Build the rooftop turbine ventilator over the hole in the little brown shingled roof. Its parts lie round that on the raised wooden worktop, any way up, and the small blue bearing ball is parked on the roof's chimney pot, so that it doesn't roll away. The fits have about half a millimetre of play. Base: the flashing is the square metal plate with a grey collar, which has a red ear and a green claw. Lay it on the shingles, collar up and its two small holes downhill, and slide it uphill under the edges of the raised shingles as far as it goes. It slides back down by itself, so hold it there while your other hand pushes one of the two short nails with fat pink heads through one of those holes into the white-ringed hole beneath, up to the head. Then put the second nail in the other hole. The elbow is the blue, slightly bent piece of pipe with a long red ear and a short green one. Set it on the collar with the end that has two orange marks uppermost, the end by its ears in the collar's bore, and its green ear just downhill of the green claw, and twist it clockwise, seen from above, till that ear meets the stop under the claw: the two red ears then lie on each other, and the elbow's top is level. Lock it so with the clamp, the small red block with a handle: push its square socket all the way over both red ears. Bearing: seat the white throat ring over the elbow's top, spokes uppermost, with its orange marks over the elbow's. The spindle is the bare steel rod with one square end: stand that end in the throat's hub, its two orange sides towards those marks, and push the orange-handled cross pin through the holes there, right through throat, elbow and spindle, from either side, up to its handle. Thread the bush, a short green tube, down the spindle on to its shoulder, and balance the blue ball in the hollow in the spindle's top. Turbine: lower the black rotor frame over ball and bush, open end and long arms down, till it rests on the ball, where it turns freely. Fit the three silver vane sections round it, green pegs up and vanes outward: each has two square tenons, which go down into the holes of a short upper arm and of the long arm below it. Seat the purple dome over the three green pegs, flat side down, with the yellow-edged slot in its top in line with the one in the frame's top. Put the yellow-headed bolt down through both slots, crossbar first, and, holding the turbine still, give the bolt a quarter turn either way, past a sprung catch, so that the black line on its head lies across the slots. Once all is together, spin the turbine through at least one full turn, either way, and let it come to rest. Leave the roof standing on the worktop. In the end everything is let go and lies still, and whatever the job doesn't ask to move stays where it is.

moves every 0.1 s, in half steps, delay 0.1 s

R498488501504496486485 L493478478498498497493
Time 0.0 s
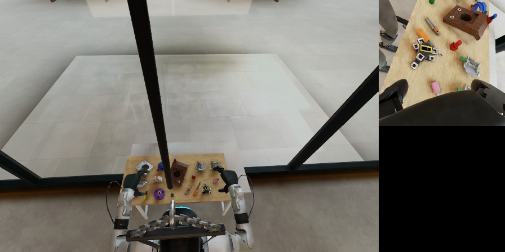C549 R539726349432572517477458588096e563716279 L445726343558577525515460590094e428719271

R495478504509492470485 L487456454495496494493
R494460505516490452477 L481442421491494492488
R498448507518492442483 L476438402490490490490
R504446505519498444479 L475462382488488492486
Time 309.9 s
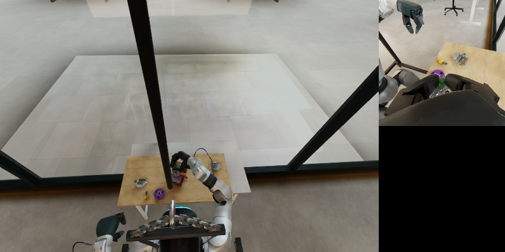C549 R481702352422547459457507590008e540690318 L428724289530595511500488599022e444713231

R507500512
R505500506
hold
hold
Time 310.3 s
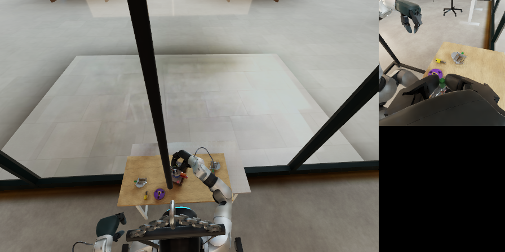C549 R482703354421547460458507590008e540690318 L428724289530595511500488599022e444713231

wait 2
R501502502
R501504502
R501508502
R501510502
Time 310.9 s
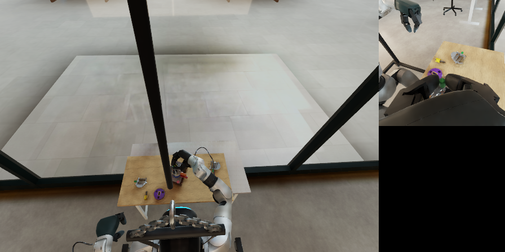C549 R482702354422548460458506590008e540690318 L428724289530595511500488599022e444713231

R503512500
R501512502
R500510500
R500510500
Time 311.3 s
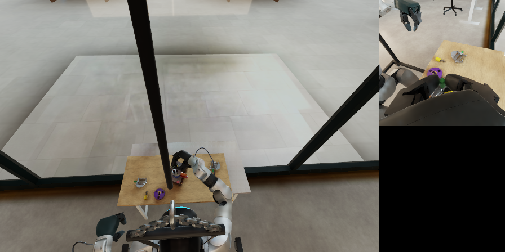C549 R482704354422548460458506590008e540691318 L428724289530595511500488599022e444713231

R500510500
R499510498
R499508498
R499506498
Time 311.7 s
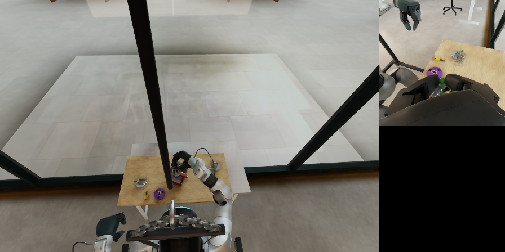C549 R483705355421548461458506591008e540691317 L428724289530595511500488599022e444713231

R499506498
R499506498
R499506498
R500504500
R502504499
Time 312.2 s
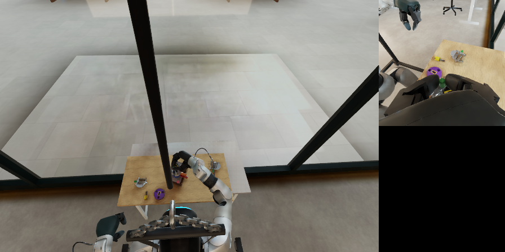C549 R482705354421548461458505590008e540692317 L428724289530595511500488599022e444713231

R500500500500500500495
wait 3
R500500500500500500514
R500500500500500500512
R500500500500500500509
R500500500500500500505
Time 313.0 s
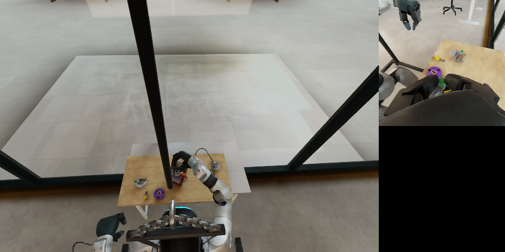C549 R482705354421548461458505591010e540692317 L428724289530595511500488599022e444713231

R500496500500500500505
R500496500500500500505
R500498500500500500505
hold
